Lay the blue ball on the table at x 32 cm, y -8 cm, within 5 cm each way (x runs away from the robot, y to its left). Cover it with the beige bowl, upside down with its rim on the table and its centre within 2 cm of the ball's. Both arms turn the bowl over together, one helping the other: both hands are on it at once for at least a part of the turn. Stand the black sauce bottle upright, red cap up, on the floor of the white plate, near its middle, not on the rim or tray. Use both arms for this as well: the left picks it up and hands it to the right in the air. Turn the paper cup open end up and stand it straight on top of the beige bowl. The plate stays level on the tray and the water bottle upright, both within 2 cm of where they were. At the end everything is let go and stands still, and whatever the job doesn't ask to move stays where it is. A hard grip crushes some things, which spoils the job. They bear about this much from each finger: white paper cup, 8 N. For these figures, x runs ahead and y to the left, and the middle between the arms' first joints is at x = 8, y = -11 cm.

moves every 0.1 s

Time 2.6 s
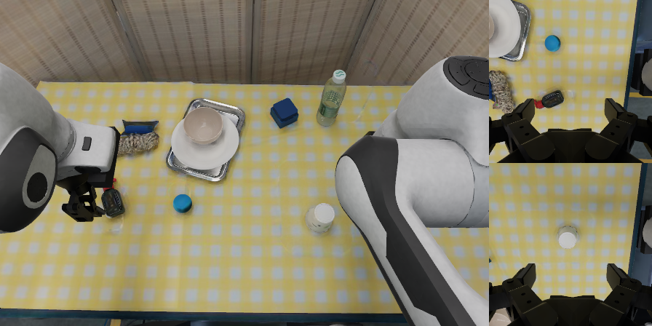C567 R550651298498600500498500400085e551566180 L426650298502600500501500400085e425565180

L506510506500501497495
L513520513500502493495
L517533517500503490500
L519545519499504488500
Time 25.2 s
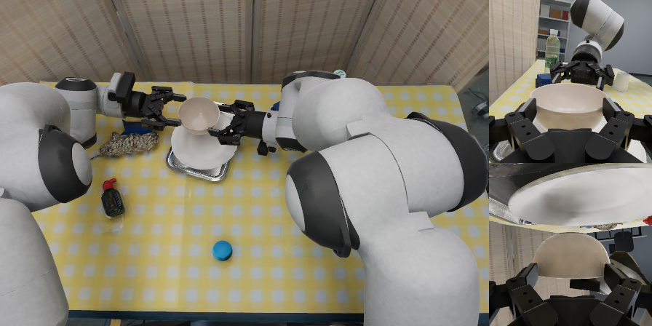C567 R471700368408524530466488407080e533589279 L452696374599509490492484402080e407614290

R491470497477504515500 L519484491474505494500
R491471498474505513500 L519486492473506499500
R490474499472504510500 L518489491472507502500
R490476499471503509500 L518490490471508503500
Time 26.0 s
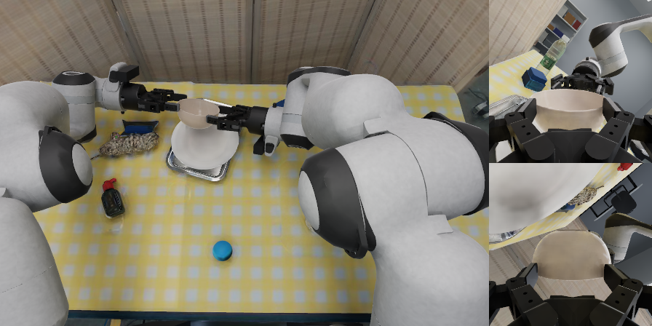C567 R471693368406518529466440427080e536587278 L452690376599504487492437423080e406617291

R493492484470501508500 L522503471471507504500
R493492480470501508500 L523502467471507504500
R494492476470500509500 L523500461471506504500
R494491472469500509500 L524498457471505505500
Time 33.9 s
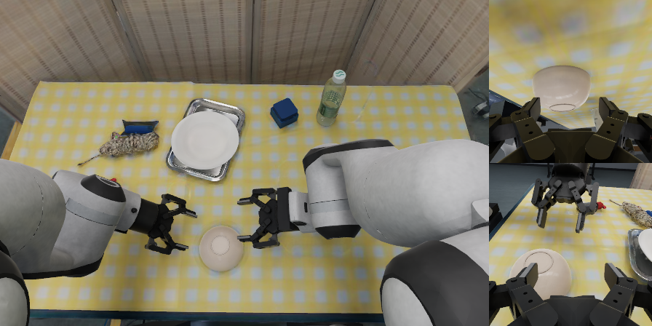C567 R489701296412547503501495600080e546563247 L459708289573567486524495597072e426562242

R500483530497504507500 L476494498507511512500
R498483537497504508500 L472494502508512513500
R500489530497503507500 L476495502507510511500
R499492533497504507500 L475495505507510510500
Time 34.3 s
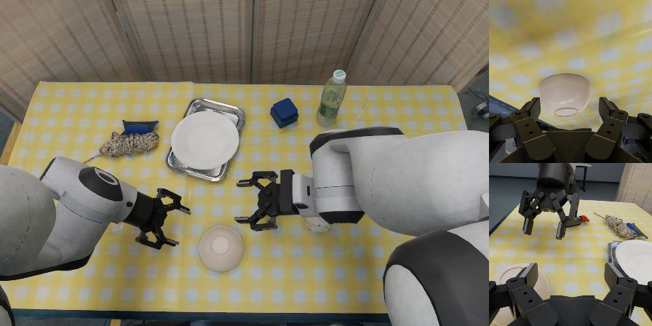C567 R488695306408540508506494600080e547564249 L454706291566573483534492594072e425560238

R498494535497504508500 L473496506507511511500
R496493541497505509500 L470497508508512512500
R497496535497505507500 L475497506507510510500
R496497537497505507500 L475497506507510510500
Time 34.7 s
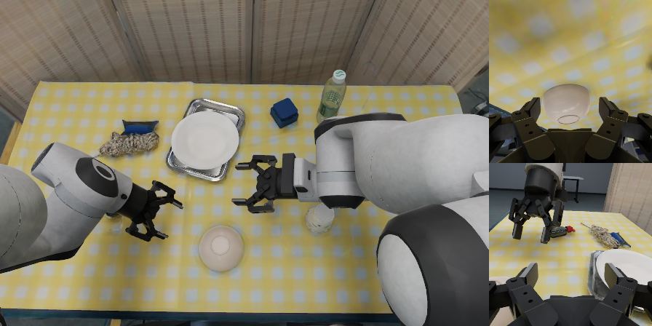C567 R487692317406532512510494599080e547566254 L448705295558579482543489590072e425560237

R494497539497506508500 L473498506507511511500
R493495544497506509500 L469498508508513512500
R495497536497505507500 L474498506507510510500
R494498537497505508500 L474499507507510510500
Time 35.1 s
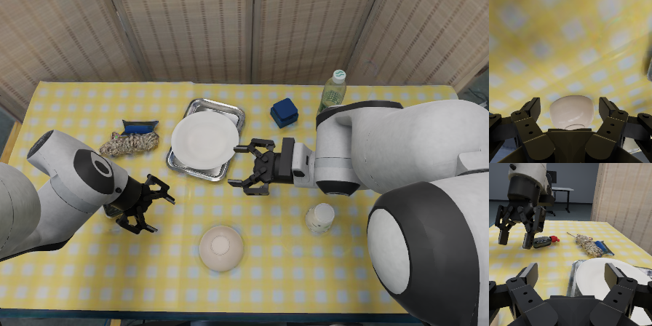C567 R485689327405525517516494599080e547569259 L442705299551584481552488585072e424560236

R492497539497505509500 L473500508508511511500
R490496543497506510500 L470500509509513512500
R491499535497504508500 L474500507507511510500
R489499536497504509500 L474500507507512510500
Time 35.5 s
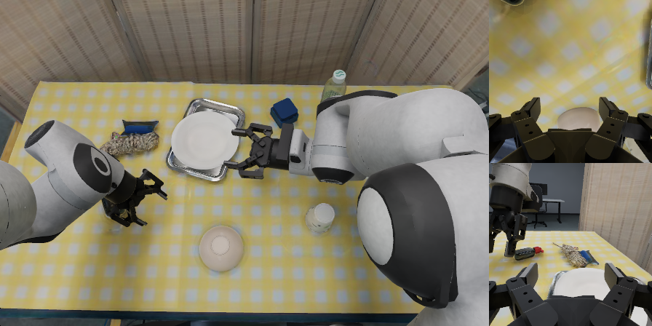C567 R483687340404516523522494597080e547573265 L435705303541589481561489579072e424560236

R486499538497505510500 L472500507508512510500
R484498543497506511500 L469501509509514511500
R487500535497505509500 L474501506508512509500
R483501532497504509500 L469502508509515511500
